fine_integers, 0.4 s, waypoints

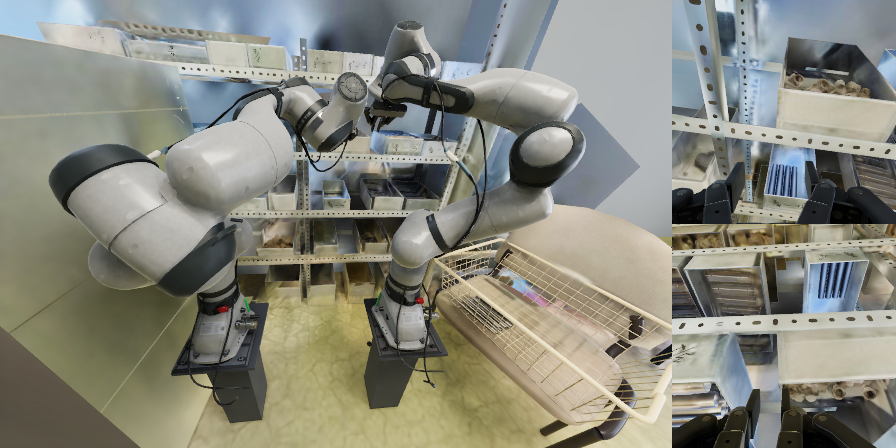R 440 -255 424, 60 0 -80, 4 100 3, 23. L 327 -73 379, 89 2 -46, 8 -99 11, 56. Camera -525 4 516, 86 -10 -50, -9 -99 5
43954,-25545,42372,561,24915,203,2254,32724,-7265,37936,26376,1929,16006,5583

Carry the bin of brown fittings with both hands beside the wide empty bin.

45923,-24751,42674,-68,24801,27,2184,33710,-7283,37861,26859,1566,15858,5562
